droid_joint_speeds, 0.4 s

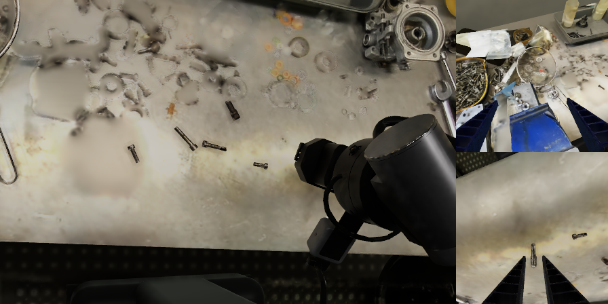R joints -104 -47 104 -143 116 -72 56, 222 -109 28, 12 -4 -99, 34 94 0, 26. L joints 65 49 69 -130 125 52 137, 242 422 228, 76 -30 -58, -38 -93 -2, 103. Camera 156 199 716, 11 -26 -96, -3 -97 26

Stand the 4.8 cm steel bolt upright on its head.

[0.10, 0.01, -0.02, 0.02, 0.06, -0.05, -0.01, 0.75, 0.00, 0.00, 0.00, 0.00, 0.00, 0.00, 0.00, 0.00]
